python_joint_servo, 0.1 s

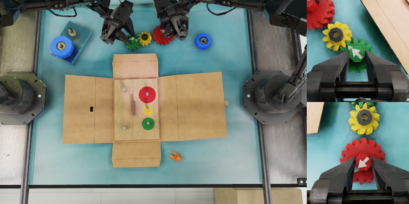R joints -44 24 14 39 44 -85, 258 -76 41, -14 47 -87, 97 25 -2, 24. L joints 44 25 14 -53 50 108, 229 54 44, -30 -56 -77, -87 49 -1, 24. Camera -160 -29 823, 18 0 -98, 0 -100 0
right.servo_j([-0.774, 0.414, 0.237, 0.673, 0.772, -1.486])
right.gripper.move(0.024)
left.servo_j([0.770, 0.439, 0.241, -0.919, 0.879, 1.891])
left.gripper.move(0.024)

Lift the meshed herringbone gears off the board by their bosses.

right.servo_j([-0.777, 0.351, 0.298, 0.653, 0.694, -1.341])
right.gripper.move(0.000)
left.gripper.move(0.000)
